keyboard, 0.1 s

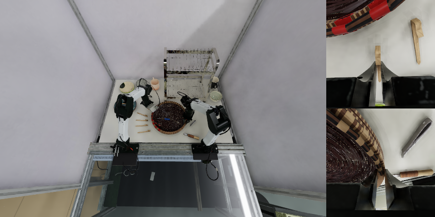R 177 932 401, 3 100 -4, 89 -4 -45, 14. L -172 947 567, 11 98 -14, -70 -2 -72, 7. Camera 979, -2 87 50, 100 2 0

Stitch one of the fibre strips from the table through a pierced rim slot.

R> x14 L> d5 r12 s2 x7
